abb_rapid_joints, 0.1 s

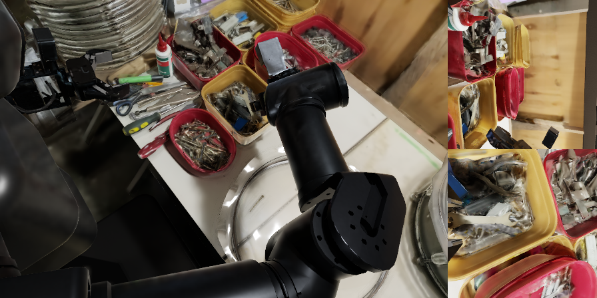R joints -70 -24 85 -82 -49 49 25, 515 8 115, 14 48 -86, 96 -27 1, 37. L joints 71 11 7 -152 10 4 -1, 261 231 222, 96 -12 -24, -12 -99 1, 107. Camera 167 -280 761, 26 34 -90, 80 -60 0
T_ROB_R: MoveAbsJ [-69.8,-24.2,85.1,-81.8,-48.7,49.2,25.2], vmax, fine, tool0;
T_ROB_R: g_MoveTo 36.5;
T_ROB_L: MoveAbsJ [70.6,10.8,6.8,-151.6,10.2,3.9,-0.8], vmax, fine, tool0;
T_ROB_L: g_MoveTo 106.6;

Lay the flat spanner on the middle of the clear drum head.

T_ROB_R: MoveAbsJ [-69.0,-23.4,84.1,-81.5,-48.1,49.6,25.2], vmax, fine, tool0;
T_ROB_R: g_MoveTo 37.2;
T_ROB_L: g_MoveTo 105.9;
